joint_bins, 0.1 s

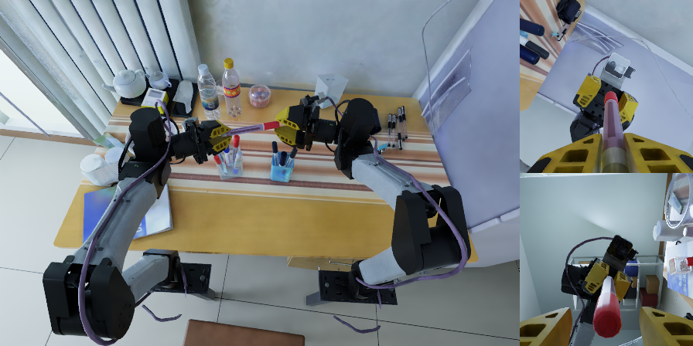R joints 14 91 53 40 -69 93, 336 -16 285, 12 99 1, -1 2 -100, 44. L joints -1 64 44 4 60 -107, 302 113 284, 47 -87 -14, 50 14 85, 14. Camera -91 18 826, 47 1 -88, 5 -100 1

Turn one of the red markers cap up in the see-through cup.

128 128 129 124 127 126 104 128 128 128 128 128 128 25
